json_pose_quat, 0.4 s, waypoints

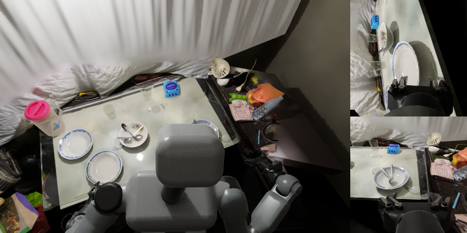R 298 -455 227, 76 29 -58, 37 -93 2, 89. L 156 428 60, 82 -6 -57, -57 4 -82, 53. Camera -142 9 1372, 51 -3 -86, -2 -100 3
{"right": {"position": [0.298, -0.455, 0.227], "rotation": [0.077, -0.871, -0.174, -0.453], "gripper": 0.089}, "left": {"position": [0.156, 0.428, 0.060], "rotation": [0.315, -0.603, 0.650, -0.339], "gripper": 0.053}}

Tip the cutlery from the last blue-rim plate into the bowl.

{"left": {"position": [0.146, 0.429, 0.078], "rotation": [0.316, -0.602, 0.649, -0.341], "gripper": 0.089}}
